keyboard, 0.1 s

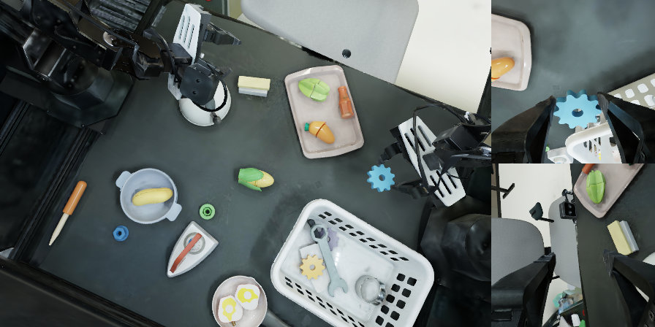R -24 552 305, 77 58 27, -34 73 -60, 47. L 282 617 96, -14 99 -2, 48 5 -87, 44. Camera 756, 1 98 18, 100 -1 0

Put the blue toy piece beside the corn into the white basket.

L> a7 r4 s26 i1 q5 l1 x44
